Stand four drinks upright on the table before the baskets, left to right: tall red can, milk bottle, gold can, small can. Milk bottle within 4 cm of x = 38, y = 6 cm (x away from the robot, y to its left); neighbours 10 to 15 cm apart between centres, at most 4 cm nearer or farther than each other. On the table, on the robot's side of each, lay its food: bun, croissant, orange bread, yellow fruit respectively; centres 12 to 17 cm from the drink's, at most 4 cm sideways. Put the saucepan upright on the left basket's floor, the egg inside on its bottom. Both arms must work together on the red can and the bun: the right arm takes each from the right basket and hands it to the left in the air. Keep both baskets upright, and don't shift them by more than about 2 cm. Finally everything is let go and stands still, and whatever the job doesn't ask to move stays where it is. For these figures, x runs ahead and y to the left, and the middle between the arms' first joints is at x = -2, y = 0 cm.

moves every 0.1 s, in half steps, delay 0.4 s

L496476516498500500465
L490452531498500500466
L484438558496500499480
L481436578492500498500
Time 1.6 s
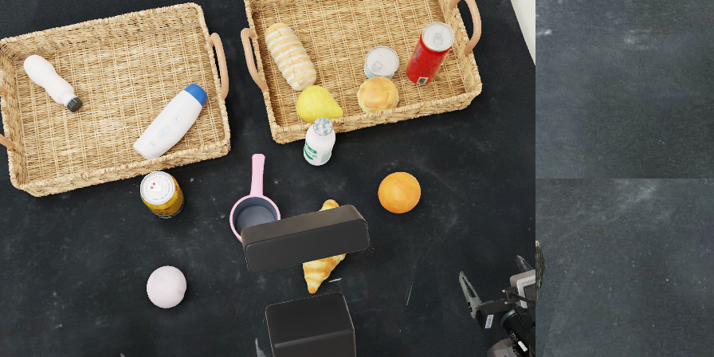C573 R590764299475546585596500528094 L436765259480549585597499523094

L480454582490500498500
L480470575490500498500
L483480568490500498500
L487484571492502498500
L488486575495502497500
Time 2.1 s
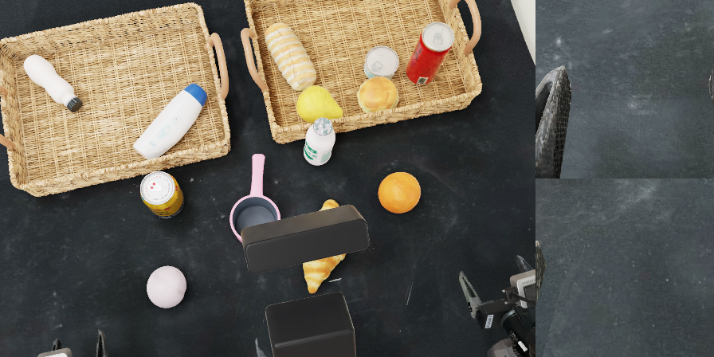C573 R590764299475546585596500528094 L432751272480550584597500524061

L490492576493502496500
L500498576492504498500
L510502579494506499500
L518506577495508497500
L525510574495508497500
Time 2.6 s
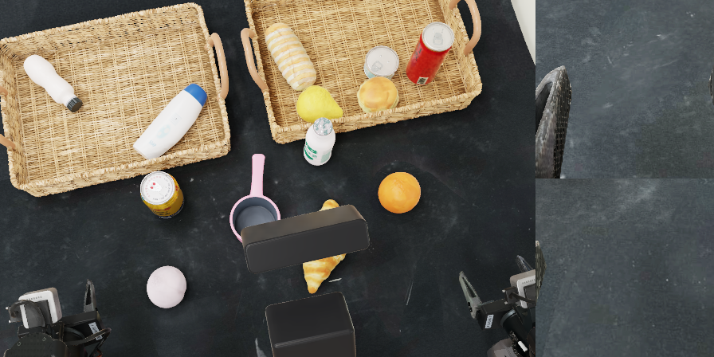C573 R590764299475546585596500528094 L429746289482554582597499522061

L534510572495508497500
L537512569496508499500
L546512565496508499500
L553514560496508499500
L556512557496510499500
